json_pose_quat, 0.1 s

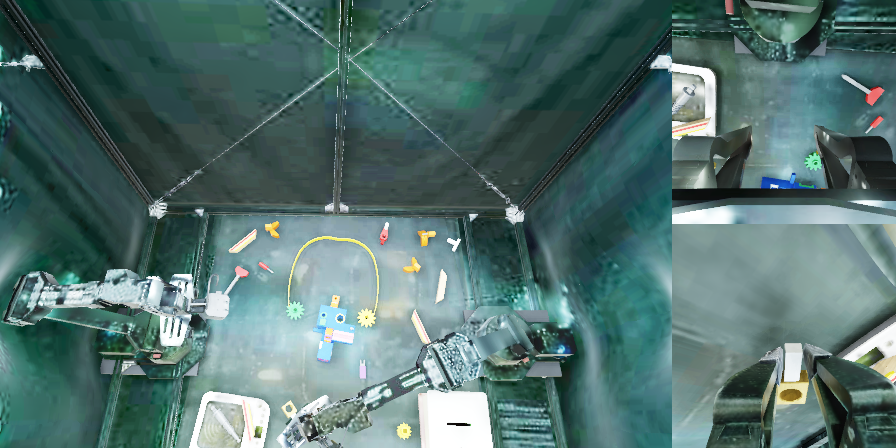R -205 95 47, 1 30 -95, -65 72 22, 12. L 2 336 273, 1 -8 -100, 100 2 1, 52. Camera -226 20 1231, 44 -2 -90, 1 -100 2
{"right": {"position": [-0.205, 0.095, 0.047], "rotation": [0.056, -0.344, 0.926, 0.142], "gripper": 0.012}, "left": {"position": [0.002, 0.336, 0.273], "rotation": [0.034, 0.701, 0.712, -0.025], "gripper": 0.052}}

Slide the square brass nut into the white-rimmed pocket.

{"right": {"position": [-0.196, 0.096, 0.061], "rotation": [0.041, -0.278, 0.938, 0.202], "gripper": 0.000}}
